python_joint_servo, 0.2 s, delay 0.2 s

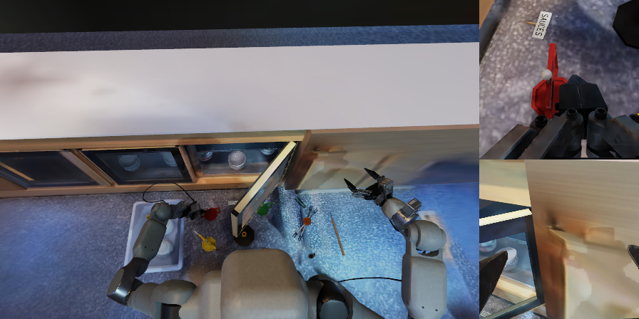R joints -118 34 109 115 69 -34 -39, 420 -441 692, 89 38 -26, 40 -92 3, 101. L joints 50 -43 -3 -76 -7 4 60, 449 217 174, 20 -65 -73, -96 -28 -1, 0. Camera 37 43 1508, 50 -3 -87, -5 -100 1
right.servo_j([-2.068, 0.601, 1.909, 2.010, 1.203, -0.585, -0.683])
right.gripper.move(0.101)
left.servo_j([0.878, -0.749, -0.048, -1.333, -0.129, 0.077, 1.047])
left.gripper.move(0.000)

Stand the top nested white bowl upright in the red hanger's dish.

left.servo_j([0.738, -0.800, 0.016, -1.132, -0.065, -0.010, 1.128])
